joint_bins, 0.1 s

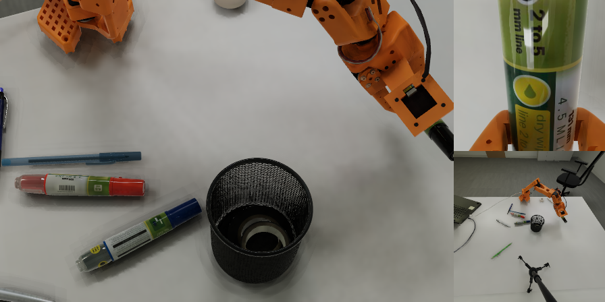R joints -55 46 -40 43 -137, 212 294 64, 37 54 -76, 20 -84 -50, 20. Camera 477 33 581, -44 12 -89, 27 96 0

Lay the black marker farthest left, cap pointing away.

129 132 130 123 127 17
